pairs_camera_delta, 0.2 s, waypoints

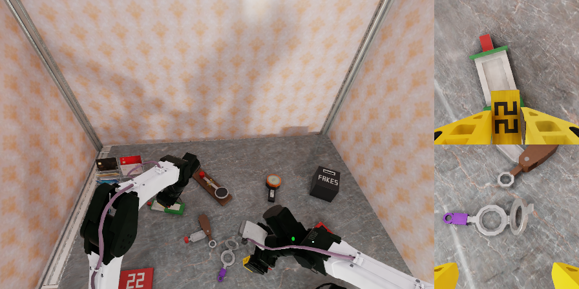R 103 323 667, -57 41 71, 35 -66 66, 73. L -197 207 823, -43 52 74, 40 -63 67, 22. Camera 800, -1 -69 -72

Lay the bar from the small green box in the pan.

R: position x=+8 y=+14 z=+3 rotation rx=-1.3 ry=+0.8 rz=-1.5 grip=+1 | L: position x=+44 y=-27 z=-1 rotation rx=+2.7 ry=+10.7 rz=+9.0 grip=-6
